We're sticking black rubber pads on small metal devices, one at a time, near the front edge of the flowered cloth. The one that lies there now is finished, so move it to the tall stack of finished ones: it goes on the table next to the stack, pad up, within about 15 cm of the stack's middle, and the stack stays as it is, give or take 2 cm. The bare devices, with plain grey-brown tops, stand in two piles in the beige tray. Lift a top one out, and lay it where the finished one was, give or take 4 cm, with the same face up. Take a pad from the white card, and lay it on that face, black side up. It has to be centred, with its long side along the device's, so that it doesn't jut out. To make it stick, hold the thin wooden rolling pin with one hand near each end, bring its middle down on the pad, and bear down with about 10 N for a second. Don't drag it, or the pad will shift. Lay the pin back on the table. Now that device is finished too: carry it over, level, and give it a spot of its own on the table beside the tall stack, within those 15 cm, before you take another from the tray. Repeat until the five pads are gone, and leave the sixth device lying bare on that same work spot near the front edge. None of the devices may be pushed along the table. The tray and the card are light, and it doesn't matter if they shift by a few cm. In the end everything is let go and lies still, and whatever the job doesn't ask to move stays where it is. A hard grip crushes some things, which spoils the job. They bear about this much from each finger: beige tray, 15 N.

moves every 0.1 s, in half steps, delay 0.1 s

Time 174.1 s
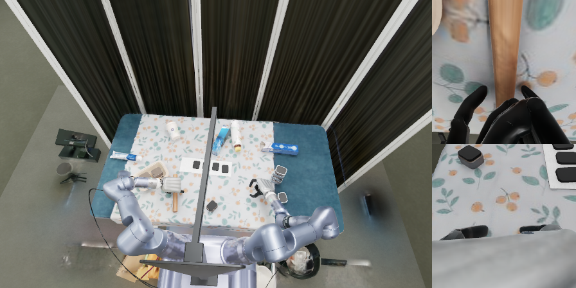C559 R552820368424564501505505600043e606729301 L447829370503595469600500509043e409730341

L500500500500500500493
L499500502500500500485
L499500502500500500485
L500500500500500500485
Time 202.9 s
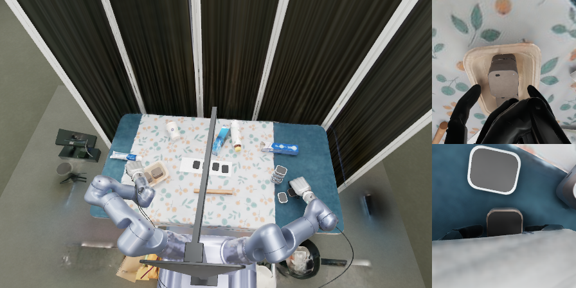C559 R613828368480598494471500596056e603727309 L400809385524596513452500588060e394717333

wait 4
R500492500
R500484500
R502478501 L510510507494494508500
R500476500 L521520513490488515500
R500484500 L525516508494492508500
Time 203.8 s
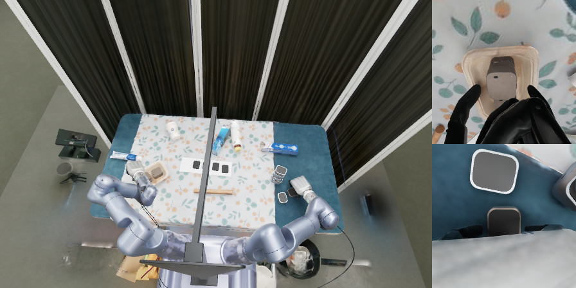C559 R614825368480598494471500596056e604724310 L401810386519597511450500587060e397718335

R499484502 L514518503495492506500
R497482501 L506518505496492509500
R500480500 L518520505495494506500
R498488499 L508514502497496505500
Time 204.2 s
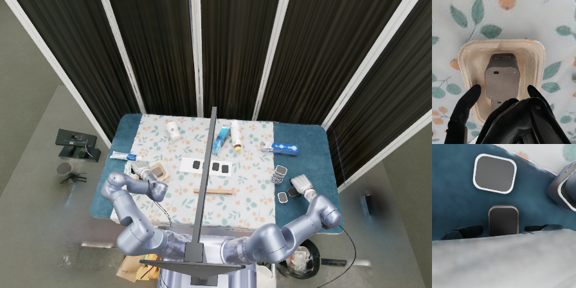C559 R614821369480598494471500596056e604720310 L404813388513599509445500584060e405724340

R500488500 L504512500
R498488499 L501512498
R500486500 L500514500
R498486499 L500514500
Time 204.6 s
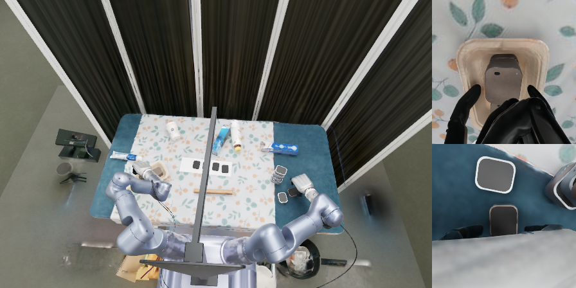C559 R614818369480598494471500596056e605717310 L405816388511599508444499583060e408727341

R500488500 L501512498
R498494499 L499508497498500499494
L499506497498500499494
L497502496500500500488
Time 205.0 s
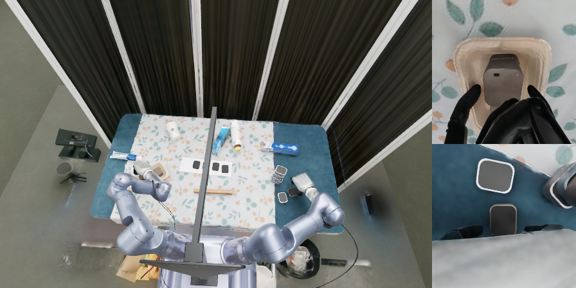C559 R614817369480598494471500596056e605715311 L405817388512599508445500583060e408728341

L497502496499500502488
L497502496499500502488
L499502497500498500488
L501502498500500500488
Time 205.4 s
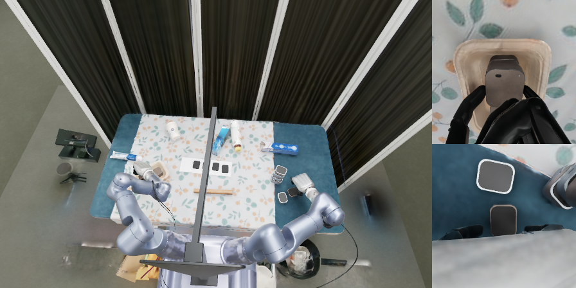C559 R613817369480598494471500596056e605715311 L405817388511599508445500583046e408728341

L500502500498500499494
L500502500498500499494
L501502498500500500494
L501502498500500500504
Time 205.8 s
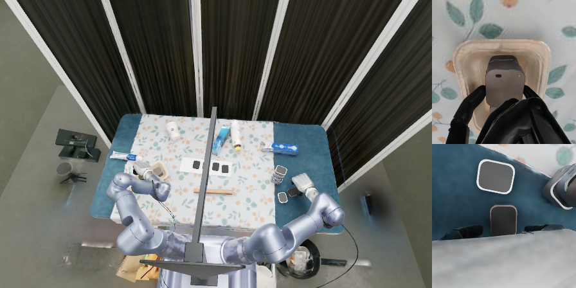C559 R613817369480598494471500596056e605715311 L405817388511599508444500583045e408728341

hold
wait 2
R486500488497502505500 L501490498500500500490
R470502476497506510500 L501478498
R458504468497508514500 L515474496500514500490
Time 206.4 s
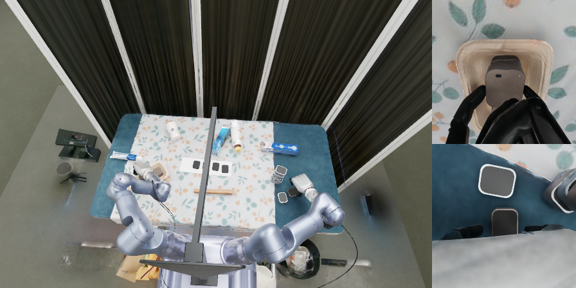C559 R611817367478597493471500596056e605714310 L405817387512599507445501583045e408727341

R452502462496510516500 L530474495502528501490
R448502465496510516483 L538486488502536501490
R445502472497510519483 L537492485504538502490
R441504479496512521493 L538496486504540502490
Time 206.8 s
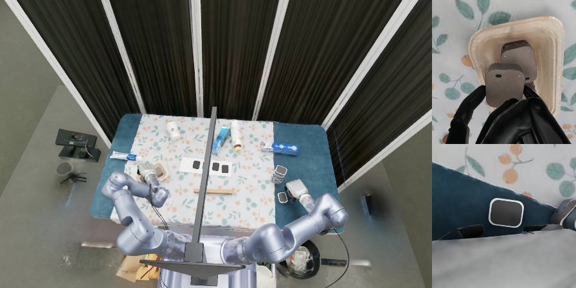C559 R601817360467594493477500597049e606713309 L412814384514599504463502593045e406724341

R440504486496512521500 L540496487504540502490
R437504495496512521500 L541498485502540501490
R436506502496512521500 L544498484502540501490
R435506510495512520500 L543498486502538501490
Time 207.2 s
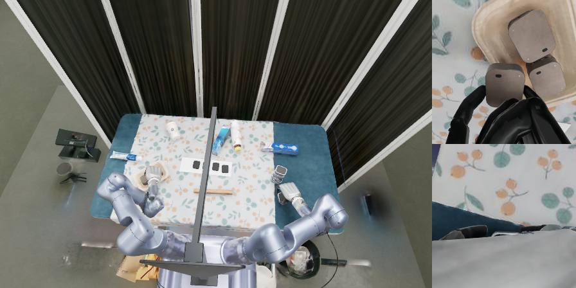C559 R588818358453588494485499599045e606713309 L422814381514599500491501600045e404723340

R436506515495510520500 L543498486503540499490
R436506520496510521500 L543498486503540499490
R436506520495510520500 L544500484502540501490
R435506519495510520500 L546500485502540501490
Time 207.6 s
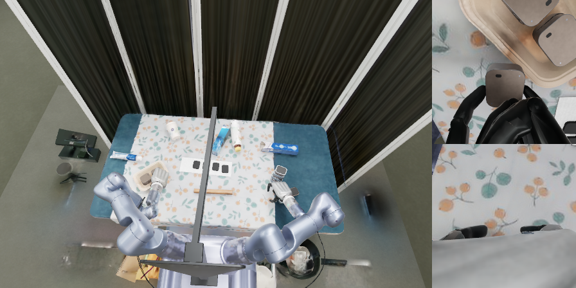C559 R575819361441581495492501600045e605716311 L431815377514599496520501598045e403722339

R436504520496512521500 L547498486503540499490
R436506517495512520500 L547496488503540499490
R436506520495510520500 L547498488503542499490
R435506519496510521500 L548498488503542499490
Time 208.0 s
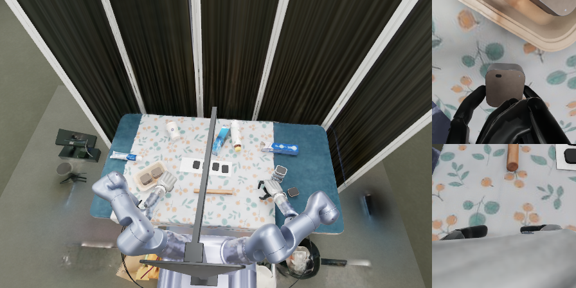C559 R562819365430572498500503600045e603720313 L440816372513599492546501589045e403720340

R436506520496510521500 L547498488504542500490
R462504510496506512500 L547496486504542500490
R487502503 L547498486502540501490
L549498487503540499490
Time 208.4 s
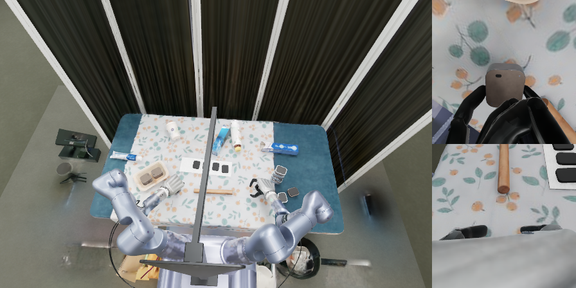C559 R553820368423564500504505600045e600724315 L450817369510599489570501571045e404717342

L549498487503542499490
L548498484503542499490
L549498487503542499490
L550498485503542499490
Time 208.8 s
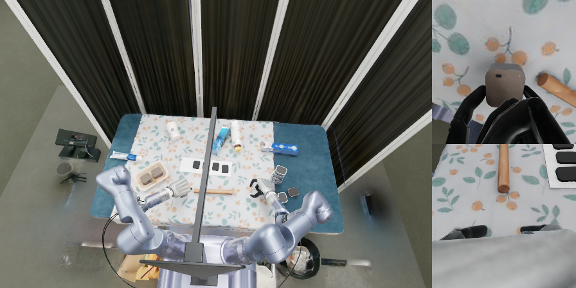C559 R553820368423564500505505600044e600724315 L460817365507599487587500549045e409715345

L551498483503542499490
L552500481503542499490
L551500483503544499490
L552498481503544499490
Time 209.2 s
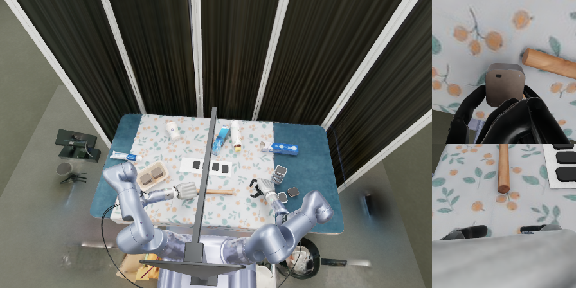C559 R553820368423564500505505600044e600724315 L469818361503599486598500522045e415713348

L549498482503542499490
L550500480501542498490
L550500480503544499490
L553498480503544499490
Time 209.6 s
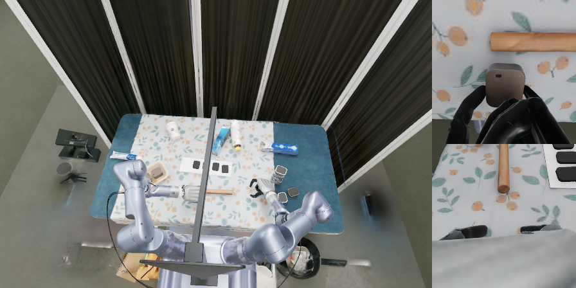C559 R553820368423564500505505600044e600724315 L479819357499599485600500493045e425713351

L553498480501542498490
L551500479501542498490
L550502476501544498490
L550506476501544498490
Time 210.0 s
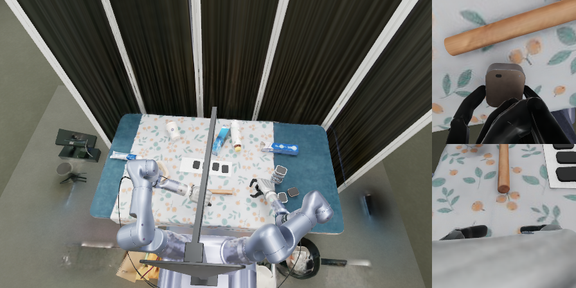C559 R553820368423564500505505600044e600724315 L488820354494599487594501465045e436715353

L547508479501540498490
L531504482501526498490
L521508486499518497490
L514516489498516499490
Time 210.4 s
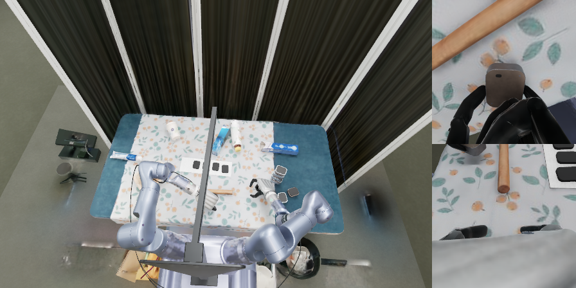C559 R553820368423564500505505600044e600724315 L496822351492599489584500445045e445720352

L514516489501516498490
L510512489500512500490
L507506490498508499490
L504508493
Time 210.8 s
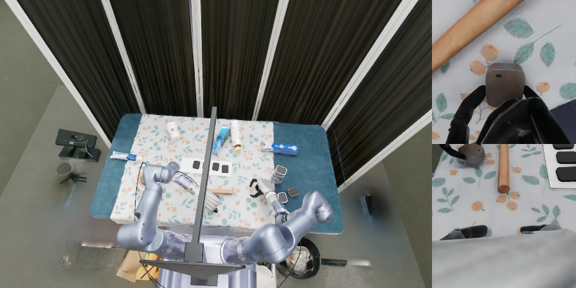C559 R553820368423564500505505600044e600724315 L499825350491599490579501438045e448725350

L501510494
L498512495
L498512495
L498506495
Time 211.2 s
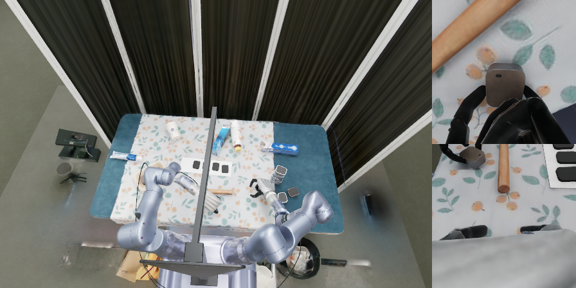C559 R553820368423564500505505600044e600724315 L499827350491599490578500438045e448728349

L498500495498502499522
L497500496498500499522
L498500495498500499511
L498498495
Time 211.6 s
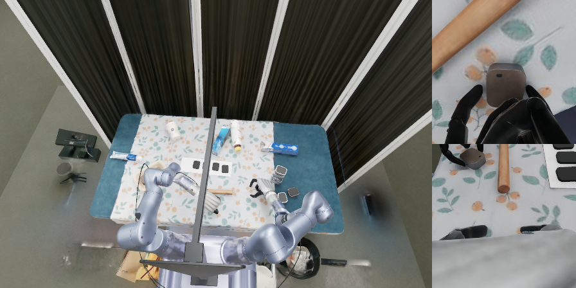C559 R553820368423564500505505600044e600724315 L499828350492599489578500438056e447730349

L500498496
hold
hold
hold
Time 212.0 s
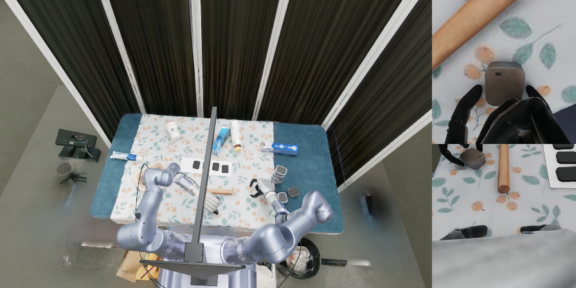C559 R553820368423564500505505600044e600724315 L499828349492599489578499437056e447729349

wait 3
L500488500
L500476500
L499462511500494500511
L497456519498486499511
L492464534496474498507
